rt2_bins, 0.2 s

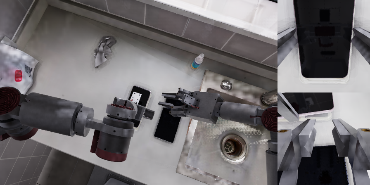R 458 -62 55, 3 73 -69, 100 -5 -1, 23. L 401 30 16, 20 0 -98, 0 -100 0, 71. Camera 275 -32 810, 23 8 -97, 35 -94 0

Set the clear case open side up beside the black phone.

0 128 128 128 128 128 128 182 128 128 128 128 128 128 0
